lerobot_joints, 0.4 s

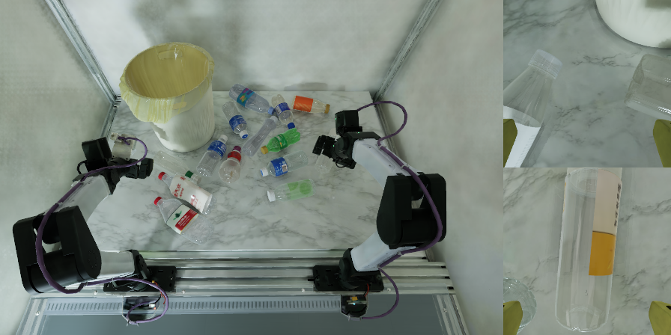R joints 5 93 63 -32 5 25, 384 -299 95, 44 -6 -89, -37 -92 -12, 86. L joints 18 79 39 -5 11 22, 360 376 102, 72 0 -70, -12 -98 -13, 93. Camera -110 -9 851, 51 -1 -86, -1 -100 1
{"right_j1.pos": 5.1, "right_j2.pos": 93.5, "right_j3.pos": 62.5, "right_j4.pos": -32.4, "right_j5.pos": 4.8, "right_j6.pos": 25.4, "right_grip.pos": 92, "left_j1.pos": 17.5, "left_j2.pos": 78.6, "left_j3.pos": 39.3, "left_j4.pos": -5.4, "left_j5.pos": 10.8, "left_j6.pos": 22.0, "left_grip.pos": 100}

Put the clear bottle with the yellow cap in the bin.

{"right_j1.pos": 5.9, "right_j2.pos": 105.8, "right_j3.pos": 82.0, "right_j4.pos": -53.4, "right_j5.pos": 3.6, "right_j6.pos": 33.5, "right_grip.pos": 91, "left_j1.pos": 25.5, "left_j2.pos": 96.5, "left_j3.pos": 71.2, "left_j4.pos": -51.4, "left_j5.pos": 8.9, "left_j6.pos": 48.9, "left_grip.pos": 100}
